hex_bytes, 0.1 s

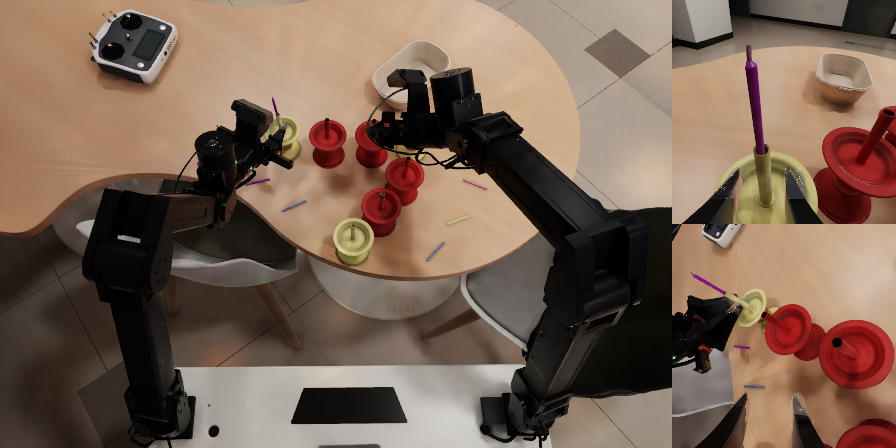R 66 725 508, -66 61 43, 75 56 35, 27. L -129 803 578, 50 25 83, 86 -3 -51, 27. Camera 902, -1 91 41, 100 1 0

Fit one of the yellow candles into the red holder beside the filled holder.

7C28807867C47A68D3AD280285D7CF85C7FF7EEAEA
